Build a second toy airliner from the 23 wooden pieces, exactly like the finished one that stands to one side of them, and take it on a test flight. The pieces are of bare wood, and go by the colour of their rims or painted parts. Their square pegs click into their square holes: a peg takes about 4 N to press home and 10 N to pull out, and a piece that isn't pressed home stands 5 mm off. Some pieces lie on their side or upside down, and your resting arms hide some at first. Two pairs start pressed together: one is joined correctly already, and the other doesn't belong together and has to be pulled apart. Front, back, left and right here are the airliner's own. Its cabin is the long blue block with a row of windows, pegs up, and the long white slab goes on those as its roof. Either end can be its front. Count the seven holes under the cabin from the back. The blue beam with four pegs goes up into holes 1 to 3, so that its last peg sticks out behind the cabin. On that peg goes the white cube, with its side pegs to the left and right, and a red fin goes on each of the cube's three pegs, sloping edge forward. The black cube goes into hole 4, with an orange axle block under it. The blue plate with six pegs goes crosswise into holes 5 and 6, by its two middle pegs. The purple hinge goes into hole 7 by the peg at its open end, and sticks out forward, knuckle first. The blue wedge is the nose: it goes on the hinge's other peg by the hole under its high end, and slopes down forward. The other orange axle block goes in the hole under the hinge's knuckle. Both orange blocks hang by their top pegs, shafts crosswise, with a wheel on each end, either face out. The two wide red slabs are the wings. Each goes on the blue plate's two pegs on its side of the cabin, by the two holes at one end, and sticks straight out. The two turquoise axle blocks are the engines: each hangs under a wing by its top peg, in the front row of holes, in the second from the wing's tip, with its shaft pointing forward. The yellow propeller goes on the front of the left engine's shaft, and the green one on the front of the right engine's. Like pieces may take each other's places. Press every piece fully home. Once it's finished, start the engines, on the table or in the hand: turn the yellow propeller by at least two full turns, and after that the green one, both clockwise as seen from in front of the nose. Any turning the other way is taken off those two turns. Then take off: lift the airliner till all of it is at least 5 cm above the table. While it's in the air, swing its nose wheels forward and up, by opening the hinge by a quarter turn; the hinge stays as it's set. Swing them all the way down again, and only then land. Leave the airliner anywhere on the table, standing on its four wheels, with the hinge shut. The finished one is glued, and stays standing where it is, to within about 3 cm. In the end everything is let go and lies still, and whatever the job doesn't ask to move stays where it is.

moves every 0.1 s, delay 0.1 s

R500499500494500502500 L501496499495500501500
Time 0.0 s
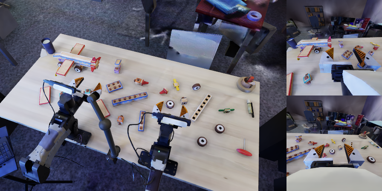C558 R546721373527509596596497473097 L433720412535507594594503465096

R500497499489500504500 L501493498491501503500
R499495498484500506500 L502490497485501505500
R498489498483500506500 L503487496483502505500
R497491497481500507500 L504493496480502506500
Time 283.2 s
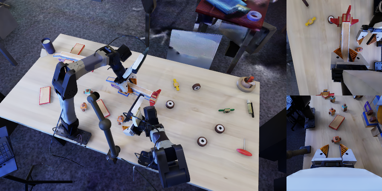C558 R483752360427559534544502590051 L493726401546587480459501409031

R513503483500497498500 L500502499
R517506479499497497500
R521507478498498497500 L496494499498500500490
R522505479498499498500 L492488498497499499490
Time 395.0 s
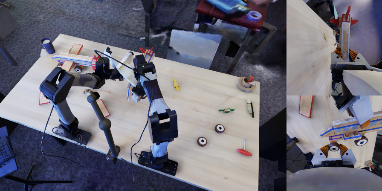C558 R507717386495598519556487582051 L502713422597515520520406473031

R498505500497500501490
R498505500497500501490
R499503499
R499502499 L500498499
L500497499
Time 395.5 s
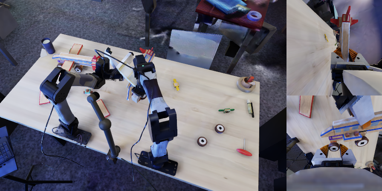C558 R507718386494598517557489582051 L502714422597515520520406472031

L500497499
L500497499
L500497499
R499500498 L500497499
R498499498501500500490 L500497499
R500500497 L500497499
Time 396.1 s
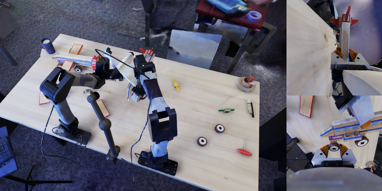C558 R507718386494598517557490582051 L502714422597515520521406473031

R502501497 L500497499
R504500499 L500496499
R504500501 L500497499
R501499503 L500497499
R499498505 L500496499
R496498503 L500496499
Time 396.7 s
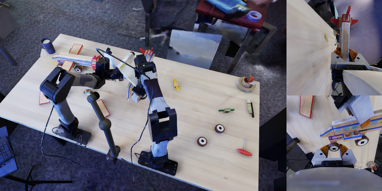C558 R507718386493598516558490581051 L502714422597516520521406475031

R493498502 L500496499
R494500499 L500496499
R496501496 L500496499
R499502496 L500496499
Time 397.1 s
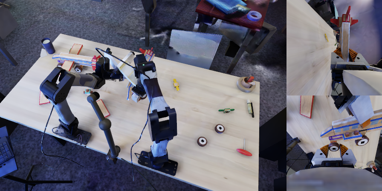C558 R507718385494599516558491581051 L502714422597515520520405475031

R504503497
R504502497
R505501499
R505500501
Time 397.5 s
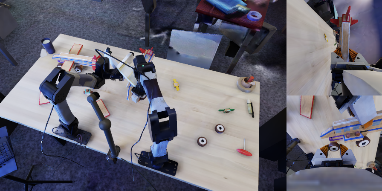C558 R506719385493598516558490581051 L502713422597515520520405474031

R503500502
R501500503
R500501502
R500502502
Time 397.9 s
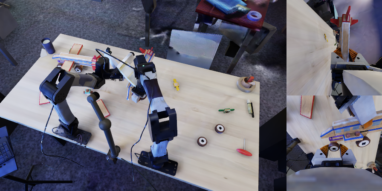C558 R506719385493598516558491581051 L502713422597515520520406474031

R500502502
R501502502
R501502502
R501502502
R502502502
R502502502
R502501502
R502500501
hold
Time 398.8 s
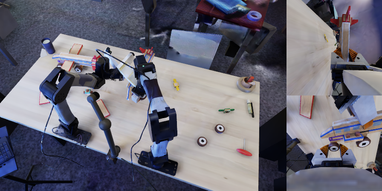C558 R506719386493598516558491581051 L502713422597515520520406472031

hold
hold
hold
hold
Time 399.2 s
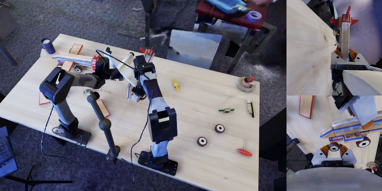C558 R506719386493598517558490581051 L502713422597515521520406472031

R500501501502499500490
R500503502503498499490
R499503502502498499490 L501498498498501499490
R499504502500499498490 L502495497498502498490
R499504502 L502494497499502498490
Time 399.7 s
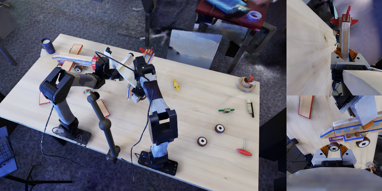C558 R506720386494598519556487582051 L502713422597515521520406473031

R499505501 L503491496500503497490
R499506501500501499490 L503489495500503496490
R499506501 L503488495500503496490
R498507502501501501490 L504485494499504495490
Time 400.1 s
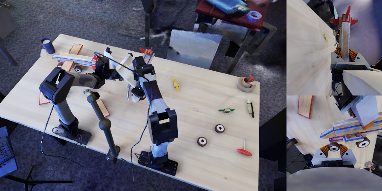C558 R506720386495598520556486582051 L502713422597515520520406474031

R498508502501500503490 L504483493499504495490
R498508501501500504490 L504482493499504495490
R498509502497499505490 L505480492499505494490
R496510502494498506490 L505477492499505493490
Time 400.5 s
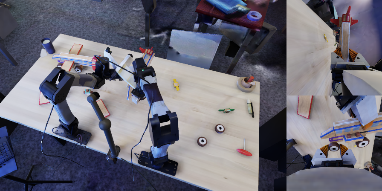C558 R506720386494597523555484582051 L502713422597514520520406473031

R496510502493498506490 L504476492498505493490
R496510502491499503490 L505474491498505492490
R495511501489499500490 L506471490498506492490
R495511501490499500490 L506471489498506491490
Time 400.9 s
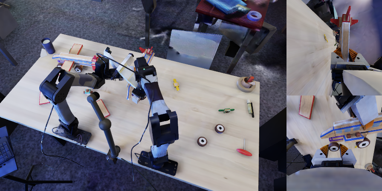C558 R506720387492597521555487583051 L502713423597514521520406473031

R496512500492501497490 L506471489498506492490
R498513499495502495490 L507471488499507492490
R497514499497503495490 L508468486499507491490
R498516499499503497490 L508465485499508490490
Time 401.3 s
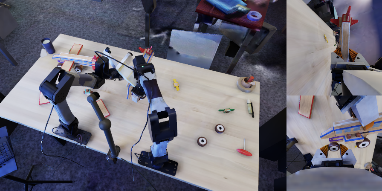C558 R506719387495598519554487583051 L502713423597514521520405474031

R498516499499503499490 L508464485499508490490
R497517500499502503490 L509462484499509489490
R496518501498501505490 L509459483499509489490
R497518501497501505490 L509459483498509489490
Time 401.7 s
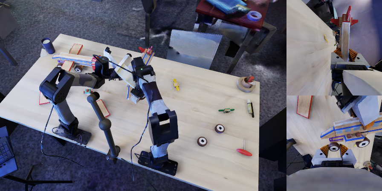C558 R506720386496597523555483582051 L502712423597514521519406473031

R495518501494499506490 L509458482497509488490
R495519502491498507490 L510455481497510487490
R495519502490498507490 L510454481497510487490
R494519502488498503490 L510455481497510488490
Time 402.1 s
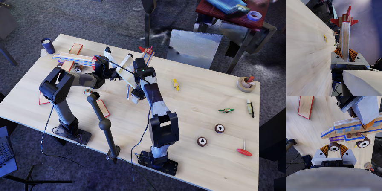C558 R506720386492597523555485582051 L502712423597513521519406472031

R494518501487499500490 L509455481497510488490
R494520501489500498490 L510453479497510487490
R494521500491501496490 L511450477497511486490
R495522500493501496490 L511449476497512486490
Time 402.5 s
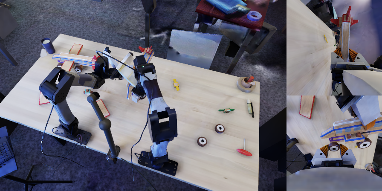C558 R506720387493598519555488583051 L501712423597513521519406473031

R496522500492501496490 L511449476497512486490
R496523500492501498490 L511449476498512486490
R496523500492501499490 L511449476498512486490
R496523500492501500490 L511449477498512486490
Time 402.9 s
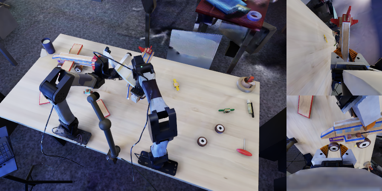C558 R506719387496598519554486583051 L501712423597513521519405473031

R496523500492501500490 L511450476498512486490
R500500500500500500490 L500500500500500500490
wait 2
R499502500 L501499499
R499502500
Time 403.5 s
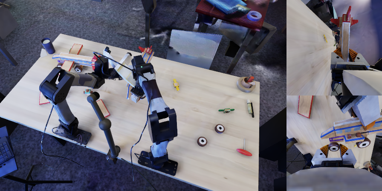C558 R506719387496598520554486583051 L501712423597513521518405474031

R499502500
R499499499
R500497498
R500496498
R501493498
R502490498501500500490
R502490498
R503489499
R503487499502501500490
R503487499 L499502501
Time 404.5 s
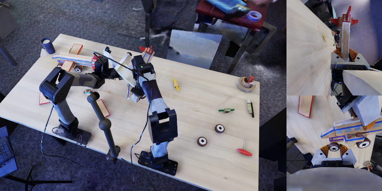C558 R506718386496598520554486583051 L502711423597512520517405474031

R502488500 L499502501
R503488500 L499503501
R503488500 L499503501
R502489500 L499503501
R502489500 L499503501
R502490500 L499504502
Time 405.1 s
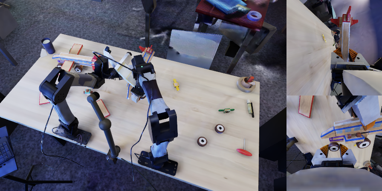C558 R506717386496598520554485583051 L502710422597511520516405473031

R502492500 L499507502
R501494500 L499510502
R501496500 L498511502499499502490
R501497500 L498511502499499502490
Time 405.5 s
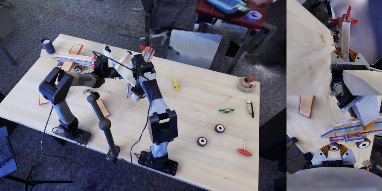C558 R506716386496598520554485583051 L502709422598510519515405472031

R501497501 L498510502499499502490
R501497501 L499510502499499502490
R500497501 L499510502499499502490
R500498501 L499510502499499502490
R500498501 L499510502499499502490
R500498501 L499510501
R500498501 L500510501
R500498501 L499509501
R500498501 L499509501
R500498501 L499509501
R500498501 L500509500
R500500500500500500490 L499509500
L499509501
L498508501
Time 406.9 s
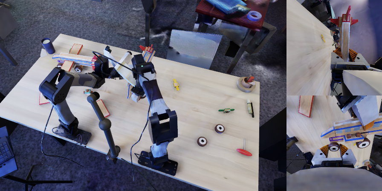C558 R507715386497598520554485582051 L503709422598510519515405472031

L498508501
L500493498503501499490
L503478495508502495490
L503477495508502495490
R500500500500500500521 L504463492512504491490
R499500500500500500521 L505449491516505488490
R499500500500500500519 L505450491515505489490
R498495496 L504452493511505489490
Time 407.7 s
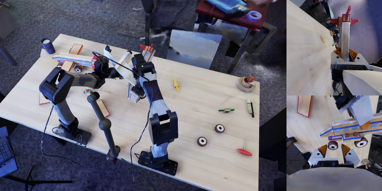C558 R507713386498597524555481582070 L503708422598508518514407466031

R498490492495499501500 L504455493507504489490
R504480492499504502500 L504456494506504489490
R509476492503508502500 L504456495505503490490
R519485491502516502500 L504457495505503490490
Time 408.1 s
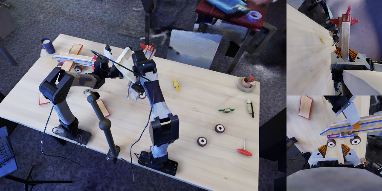C558 R508705387497596529556478580071 L503707421598507518513408462031

R526489492502522501500 L504458495505503490490
R529497496501526501500 L504458495505503490490
R530504498500528501500 L503459495504503490490
R530510498499529501507 L503462496504503491490
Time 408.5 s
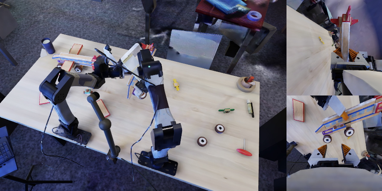C558 R515699385502593535570473566071 L503705421599505517511408461031

R530513498498530501507 L501469497504501493490
R530517497498530501500 L500478498503500496490
R530520497497530501500 L499490499
R530522497498530501500
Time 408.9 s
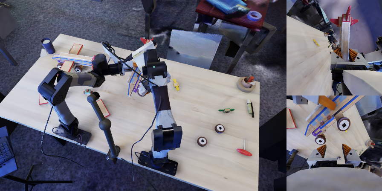C558 R525699384511593536586473543077 L504696419599497514503410457031

R529521498499530500500 L500506503
R529522497499530500500 L500508503498499502490
R529523497500530500500 L500508503
R529524497500530499500 L500507503
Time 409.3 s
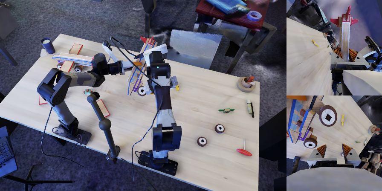C558 R533702383521593531595473518077 L504694419599496514502410456031

R529525496500530499500 L500507502
R529525496500530498500 L500507502
R529526495500530498500 L500505502
R529528493500530497500 L500504502
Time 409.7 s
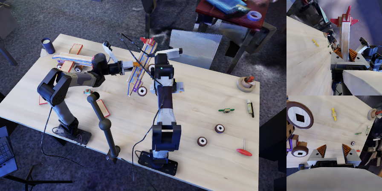C558 R542706381530592526595472490077 L504695419599497514503410457031

R529530492500531497500 L500503502
R529532491500531496500 L500503501
R529532491500531495500 L500502501
R528533490499530494500 L500502501
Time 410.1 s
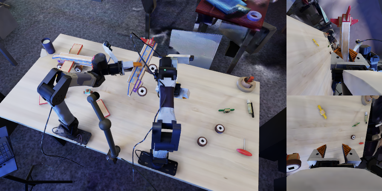C558 R550711378538590519588471463077 L504696419599497514504409458031

R528534489499530494500 L500502501
R528535487499530493500 L501502500
R528535484500530492500
R527536483500530491500
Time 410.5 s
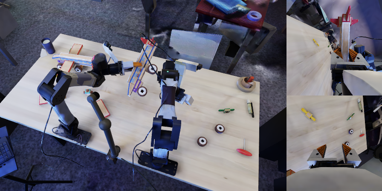C558 R557718375546588510573468439077 L504696419599498514504409458031

R527536481500530490500
R526536480500529489500
R525536478500529488500
R524535476501528486500
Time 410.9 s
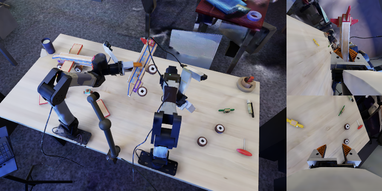C558 R563726371554584499551466421077 L504696419599498514504409458031

R524534474501528485500
R523534472502527483500
R522533470502527482500
R520533468502526481500
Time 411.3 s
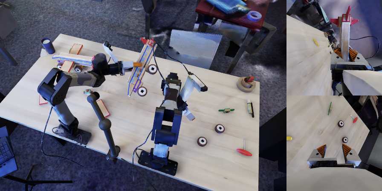C558 R569734366561578488525466409077 L504696419599498514504409458031

R519532467502525480500
R518530465503523478500
R517528464504521476500
R515526463505519475500
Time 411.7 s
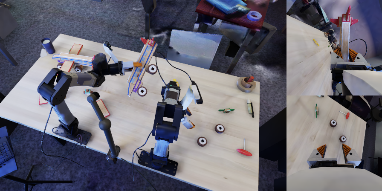C558 R573743358569569478499470405077 L504696419599498514504409458031

R514523464506517474500
R511516472503512479500
R509512474503509480500
R508510476503506481500
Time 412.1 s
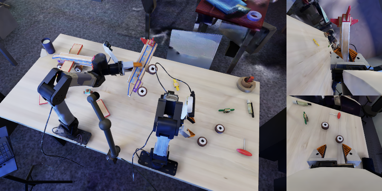C558 R576750351576558471478481404077 L504696419599498514504409458031

R506511473502505482500
R505509476499504485500
R505507480499502486500
R504505482499501488500
